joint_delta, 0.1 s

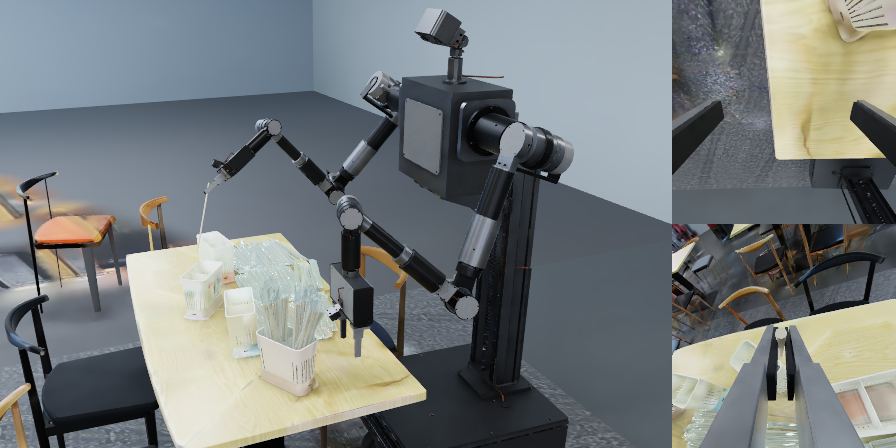R joints 125 -74 -88 -103 33 82 17, 634 -325 314, 79 28 -54, 4 -91 -41, 4. L joints -110 -87 102 -112 -9 131 -16, 465 420 158, 0 1 -100, -2 -100 -1, 82. Camera 967 1666 927, -33 -88 -34, -94 35 0

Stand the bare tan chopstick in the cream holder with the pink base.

R540478572529447556416496 L500498501502500499499500
